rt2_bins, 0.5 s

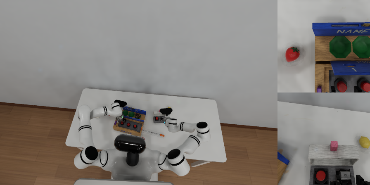R 407 -247 92, 48 4 -88, 10 -100 1, 35. L 357 126 117, 10 -3 -99, -22 -98 0, 42. Camera -112 -28 1396, 51 1 -86, 4 -100 1

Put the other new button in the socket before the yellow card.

0 134 128 118 129 124 128 114 128 128 128 128 128 128 77
